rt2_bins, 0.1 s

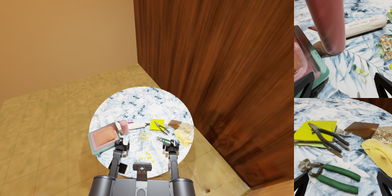R 443 -225 94, 93 0 -37, 0 -100 -1, 99. L 436 211 98, 89 -10 -44, -13 -99 -5, 90. Camera -86 -35 1229, 70 3 -72, 3 -100 -1

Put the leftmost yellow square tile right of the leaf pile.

0 128 128 128 128 128 128 2 123 121 128 135 136 117 49
